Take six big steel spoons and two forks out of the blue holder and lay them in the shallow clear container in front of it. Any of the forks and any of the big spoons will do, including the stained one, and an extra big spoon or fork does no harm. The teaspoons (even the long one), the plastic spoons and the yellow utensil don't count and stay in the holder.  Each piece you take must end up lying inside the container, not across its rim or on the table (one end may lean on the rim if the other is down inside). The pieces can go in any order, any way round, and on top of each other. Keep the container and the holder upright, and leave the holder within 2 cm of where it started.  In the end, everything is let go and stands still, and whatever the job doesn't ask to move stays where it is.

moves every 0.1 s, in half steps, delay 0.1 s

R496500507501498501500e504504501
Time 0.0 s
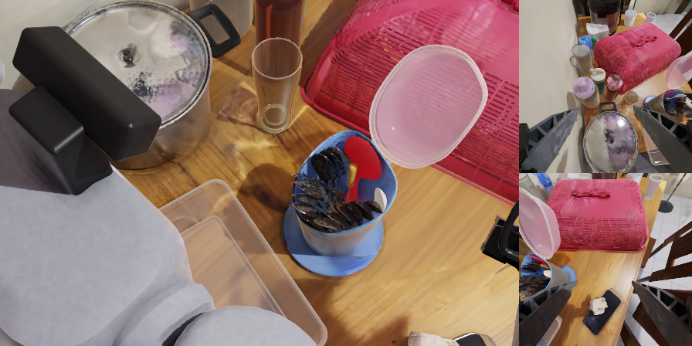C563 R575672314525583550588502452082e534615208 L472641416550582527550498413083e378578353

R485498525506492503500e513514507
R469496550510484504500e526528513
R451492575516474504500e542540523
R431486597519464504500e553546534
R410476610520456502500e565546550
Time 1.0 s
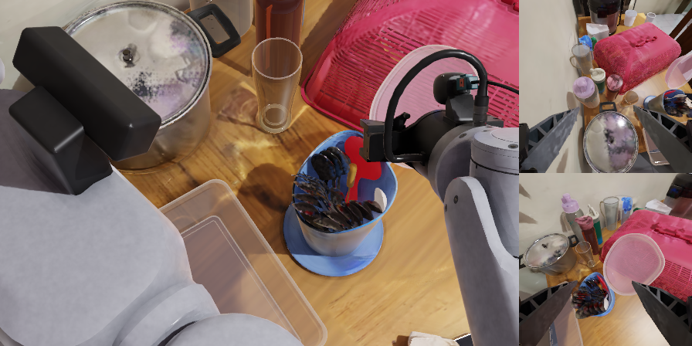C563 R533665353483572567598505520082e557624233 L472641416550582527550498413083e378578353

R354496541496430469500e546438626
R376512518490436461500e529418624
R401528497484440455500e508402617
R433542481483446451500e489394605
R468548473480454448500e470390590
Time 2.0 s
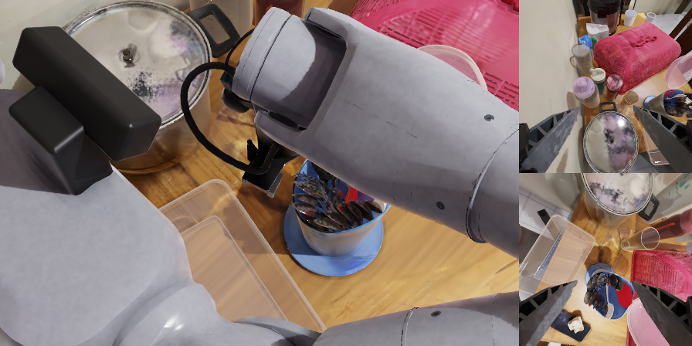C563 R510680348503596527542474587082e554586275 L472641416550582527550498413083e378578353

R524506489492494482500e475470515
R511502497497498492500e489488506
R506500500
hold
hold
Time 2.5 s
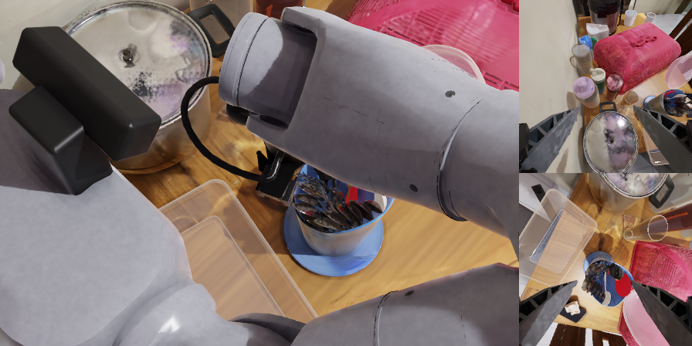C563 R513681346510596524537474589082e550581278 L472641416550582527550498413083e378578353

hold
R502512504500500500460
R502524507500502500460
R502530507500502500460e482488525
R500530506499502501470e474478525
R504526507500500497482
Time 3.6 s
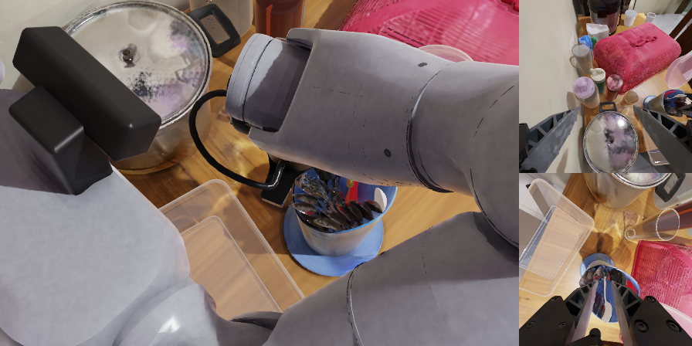C563 R514692350511596525539473588020e545579288 L472641416550582527550498413083e378578353

R500530506
R502532507e487502532
R500532506e483500533
R502524504499502499500
R500524506
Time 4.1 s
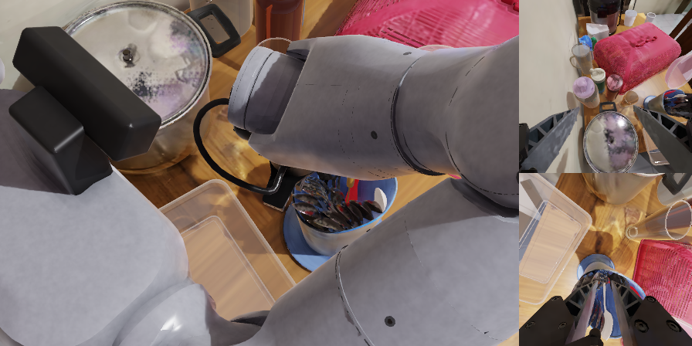C563 R514698351511596525540473588020e543580294 L472641416550582527550498413083e378578353

R502528507
R503532506
R500532506
R500526503
R499514499499500501487e493502513
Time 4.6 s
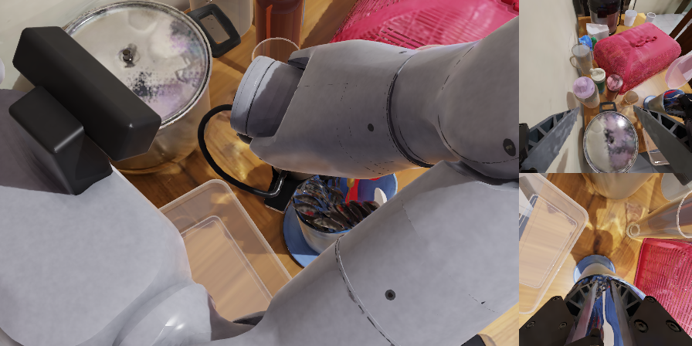C563 R515705354511596525540472587019e543584299 L472641416550582527550498413083e378578353

R497506497499500501487e493496507
R500502500499500499494
hold
hold
hold
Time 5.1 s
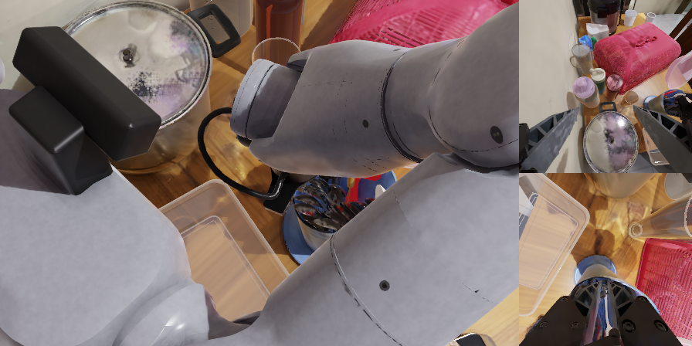C563 R515706353511596524540473588008e543584300 L472641416550582527550498413083e378578353

R491476497505498510500
R483454495509494520500
R471420492512494522500
R464398488510496518500
R459386491510496512500
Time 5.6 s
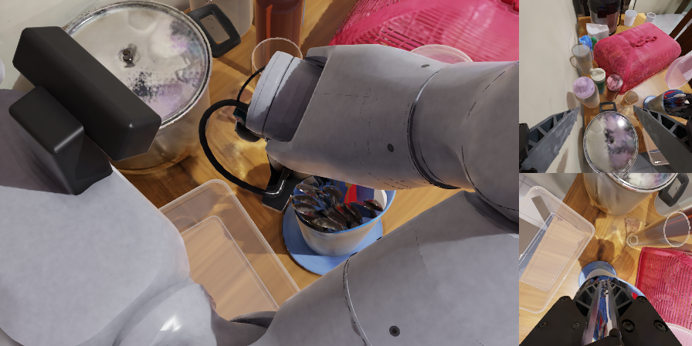C563 R509693351497596529540475588007e544578286 L472641416550582527550498413083e378578353

R460386493509498508500
R462386491506498505500
R462386491504498504500
R462386491506498503500
R463384493507498501500
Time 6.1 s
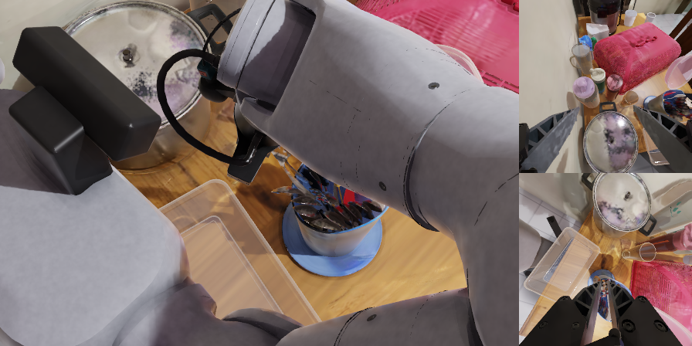C563 R499665346491595530540476588008e541572265 L472641416550582527550498413083e378578353

R491408478512492508500
R517432464515488517500
R535446451515486528500
R542444449518484533500
R527464471513492521500
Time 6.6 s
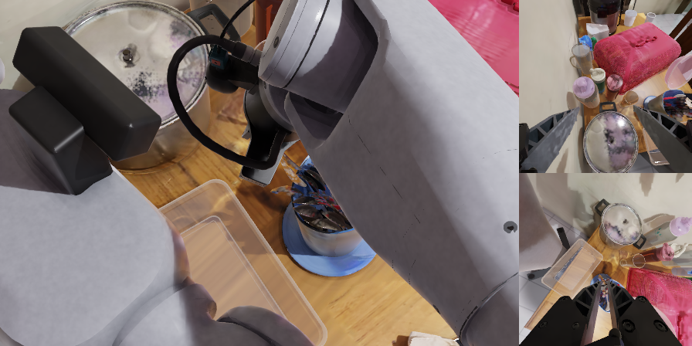C563 R503648336473589536533473591007e544579244 L472641416550582527550498413083e378578353

R507484496507500507500
hold
hold
hold
R497506500499500504500e503502500
R492520500496500516500e507504507
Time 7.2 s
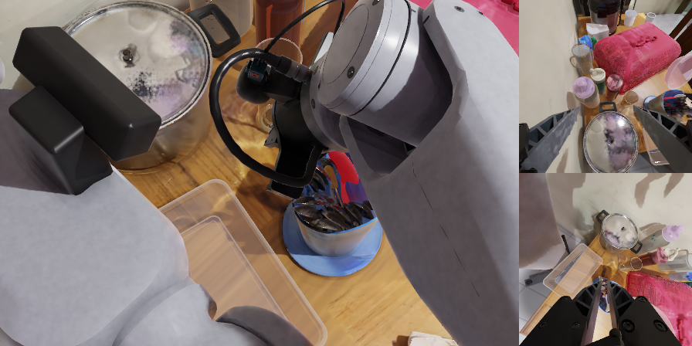C563 R504646336469587539534472590007e547587237 L472641416550582527550498413083e378578353

R484544502491500530500e516508515
R477562501487504543500e522512523
R470574499485510554500e526516527
R469580498483518561500e529522530
R470586494481526564500e532526533
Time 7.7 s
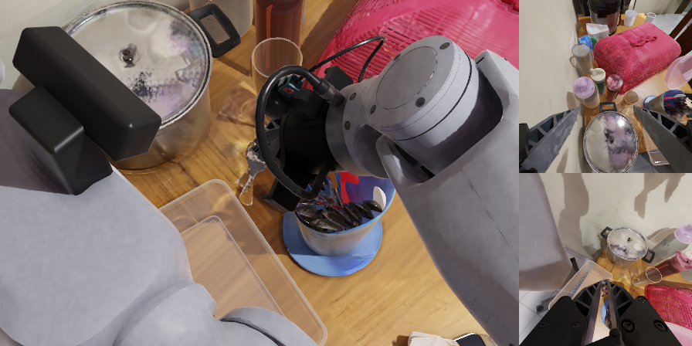C563 R497660337440571536547495588007e552590242 L472641416550582527550498413083e378578353

R476588491481536564500e531530532
R484588488478544562500e529532530
R495588482475548556500e528534529
R506588476475550547500e525534526
R513586471476550538500e522532521
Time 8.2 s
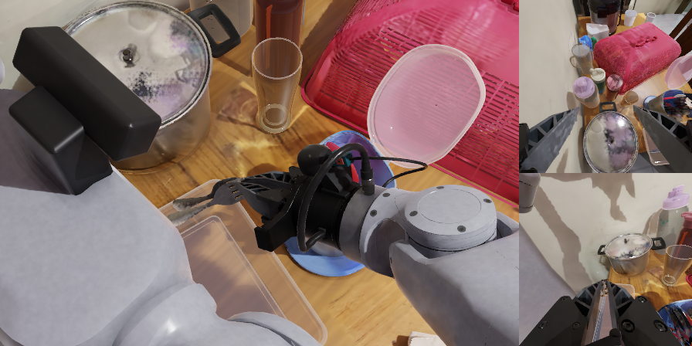C563 R496681335428543555569538562007e558597249 L472641416550582527550498413083e378578353

R516578468477544528500e517528516
R510562469479532519500e513522512
R505538477486518512500e507514507
R500516489495506506500e503506503
R500504497
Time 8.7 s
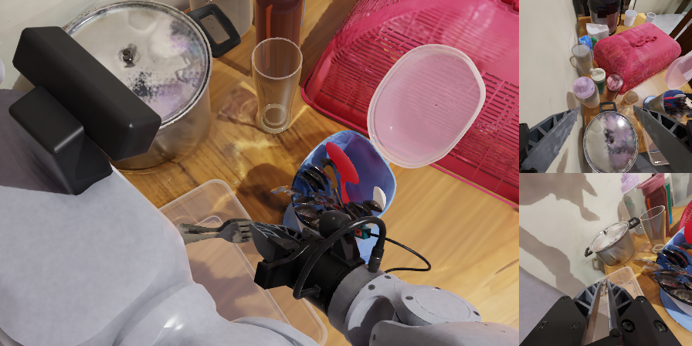C563 R498693330437541566575555538007e561602252 L472641416550582527550498413083e378578353

hold
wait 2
R508510497
R514520494
R515526492
R514524494
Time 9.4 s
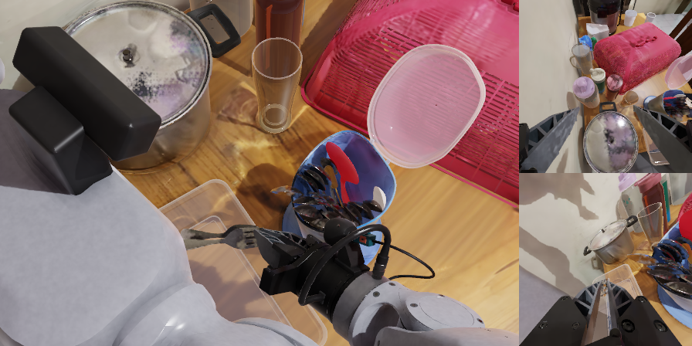C563 R500696329437541566574555538007e562604252 L472641416550582527550498413083e378578353

R513520495
R508518488501500496500
R504518479501500490500
R502518474501500490500
R501514476503498491500
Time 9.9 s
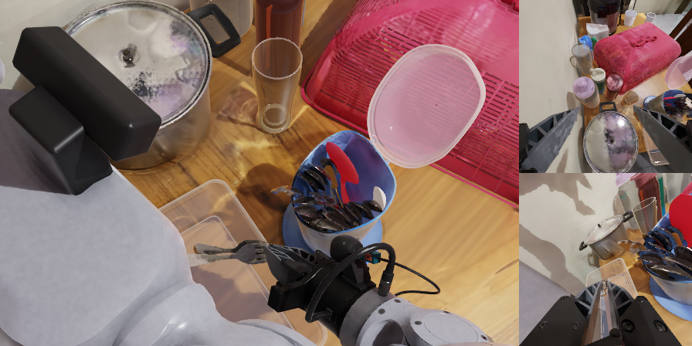C563 R503701326438543566577551538007e563606252 L472641416550582527550498413083e378578353

R499510483501498493500
R497512483501498493500
R497516480501498493500
R495518476500500492500
R492518476501500490500
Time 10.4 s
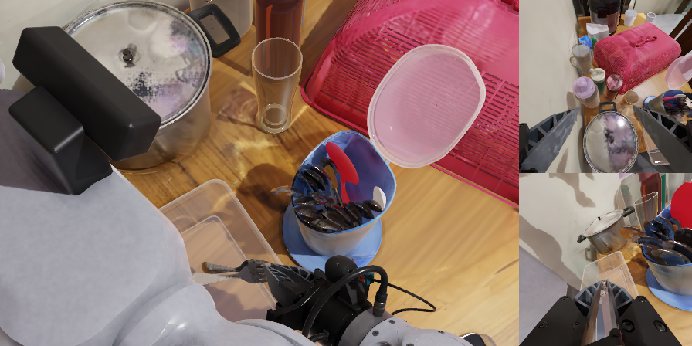C563 R503706321441548566581544540007e563606251 L472641416550582527550498413083e378578353

R492514479501498493500
R492516482500498494500
R492518482501500493500
R489520479501500493500
R489522476501500493500
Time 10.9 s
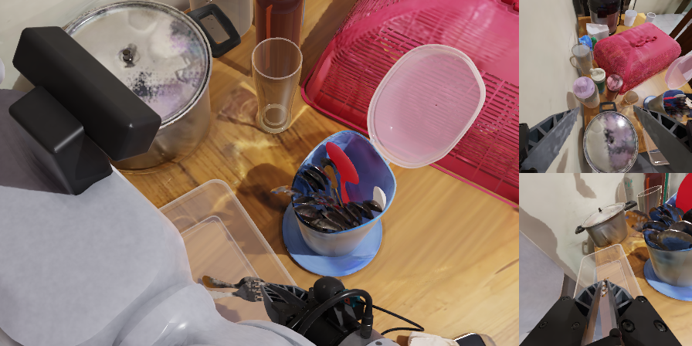C563 R502710316444551566583537542007e563607251 L472641416550582527550498413083e378578353

R491518480500500494500
R490520485500500494500
R488522483501498493500
R487524482500500494500
R488526483498500493500
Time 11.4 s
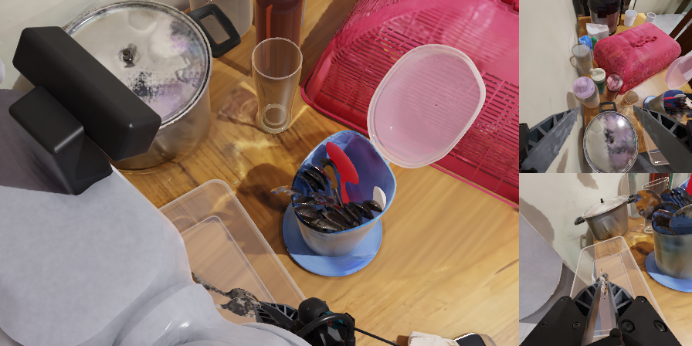C563 R500715312447553566585531543007e564612249 L472641416550582527550498413083e378578353

R491522486498500493500
R490520488501500493500
R488522489501500493500
R487526488501500493500
R487528488500500492506
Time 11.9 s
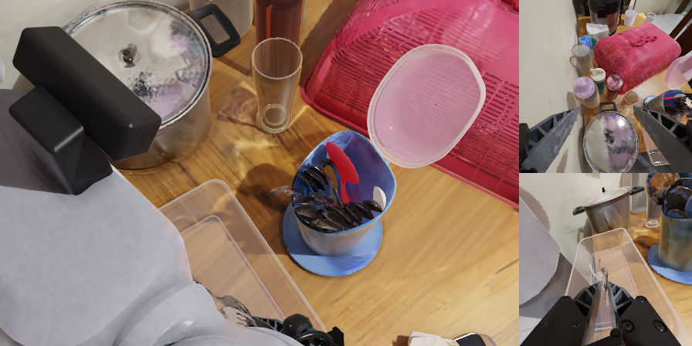C563 R497721309451557566587523544007e564618246 L472641416550582527550498413083e378578353

R488524489500500494500
R486522492500500494500
R486524495500500492500
R484524493501500493500
R483526492501500493500
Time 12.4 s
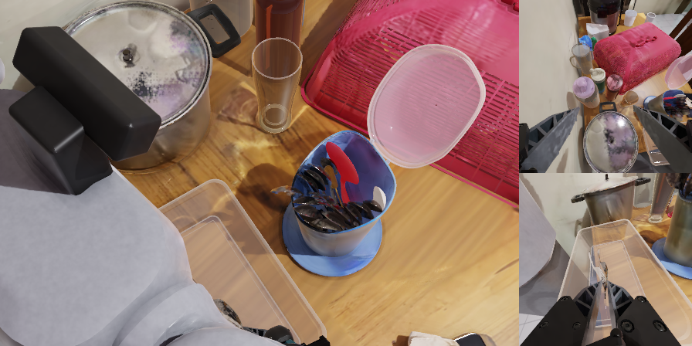C563 R494727308455559567588517544007e563625243 L472641416550582527550498413083e378578353

R486524492498500493500
R490512493500500497514
R494504497500500500509
hold
hold
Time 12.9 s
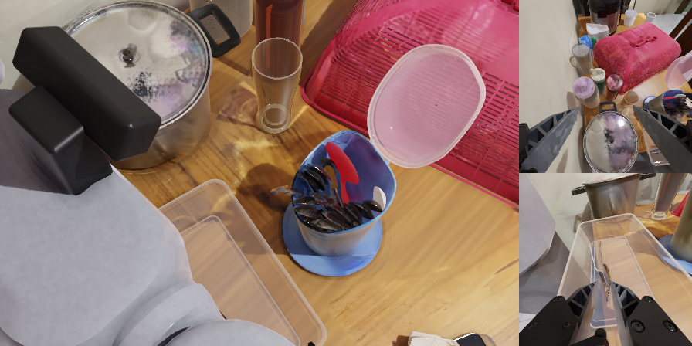C563 R492730307457561567589514544016e563628243 L472641416550582527550498413083e378578353

hold
hold
R516474524491488495500
R530446547480478489500
R542422569483472484500
R540422568484470482500
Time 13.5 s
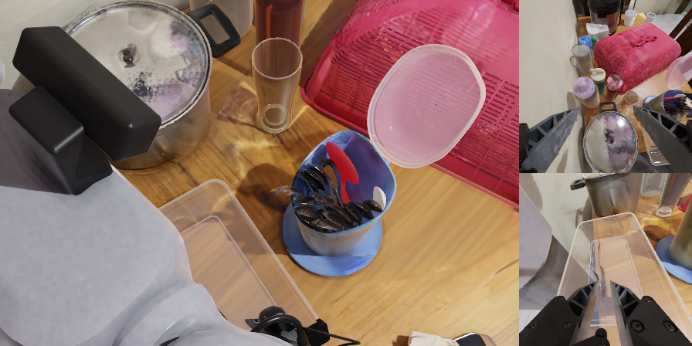C563 R495724311454569555585517550016e564618247 L472641416550582527550498413083e378578353

R537424565485470478500
R533426564485470475500
R524430556486474471500
R523434552488478466500
R513436542488482464500
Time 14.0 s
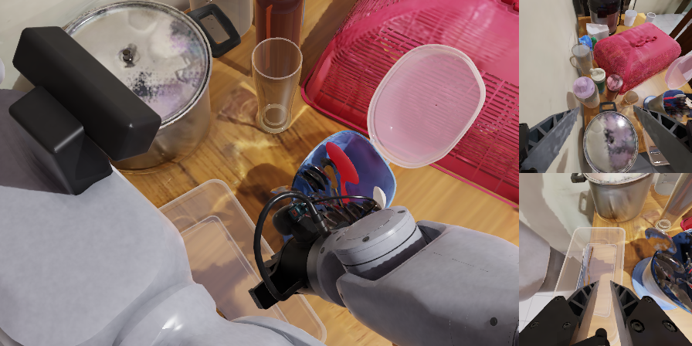C563 R504705326461587530575511566016e557592264 L472641416550582527550498413083e378578353

R511438541490484461500
R510446542493486461500
R513452548496488461500
R523456552496492461500
R530458553496494458500
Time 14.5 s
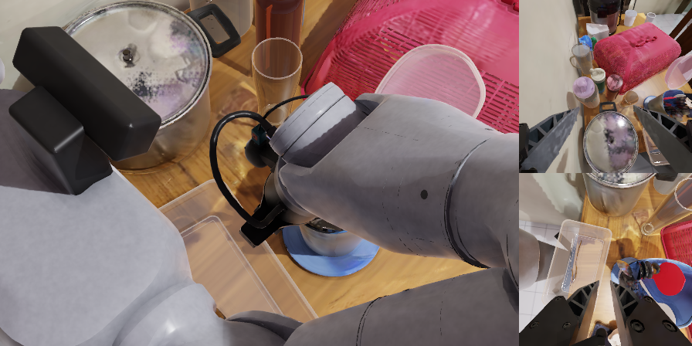C563 R507692337490598520570493572016e544576277 L472641416550582527550498413083e378578353

R536458556496496458500
R536458556497498459500
R522474535499498475500
R506490514500498492500
hold
